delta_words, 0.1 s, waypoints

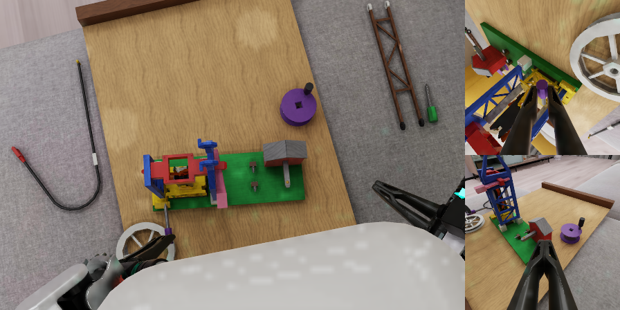R 190 626 82, -78 25 58, 60 0 80, 0. L -95 704 23, 50 68 53, -77 63 -9, 9. Camera 781, 0 98 20, 100 0 0

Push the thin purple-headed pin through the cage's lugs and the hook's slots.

R up 1 tipaway 0 L right 27 up 14 away 3 tipaway 1 cw 2 tipright 6 close 9
